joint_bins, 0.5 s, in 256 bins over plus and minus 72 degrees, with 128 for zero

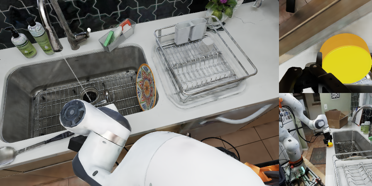R joints -3 -22 -10 -159 -20 140 82, 371 -111 15, 3 -17 -99, 98 18 0, 69. Camera 136 -2 748, 25 -40 -88, -86 -51 -2

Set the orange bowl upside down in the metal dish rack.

127 117 126 137 131 110 117 87
